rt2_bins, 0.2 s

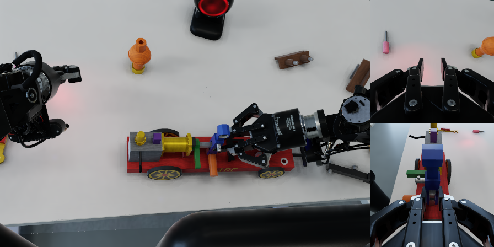R 313 -35 99, 1 87 -50, 100 0 1, 20. L 471 292 110, 64 -18 -75, 1 -97 24, 32. Camera 3 197 883, 41 -18 -89, -9 -98 16

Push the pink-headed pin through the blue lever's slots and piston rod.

0 128 128 128 128 128 128 255 137 161 114 150 131 141 158
